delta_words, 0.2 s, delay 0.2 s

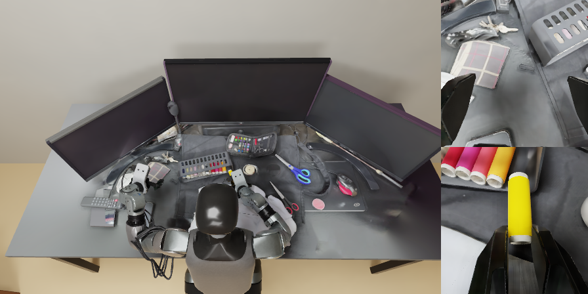R 51 1088 536, -30 59 75, 93 -1 37, 16. L -291 959 485, 29 63 72, 94 -4 -34, 82. Camera 1130, -1 83 55, 100 1 0

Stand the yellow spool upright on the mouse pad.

R right 9 up 23 near 20 cw 1 close 16 L right 0 open 1
